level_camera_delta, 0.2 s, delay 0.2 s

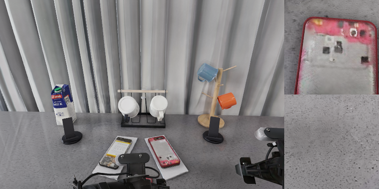R 306 345 319, 0 71 70, 100 0 0, 99. L -13 438 326, -1 79 62, 100 -4 6, 99. Camera 476, 0 39 92, 100 0 0

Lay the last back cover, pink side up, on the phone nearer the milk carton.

R500500500500500500501 L504505506505507505501
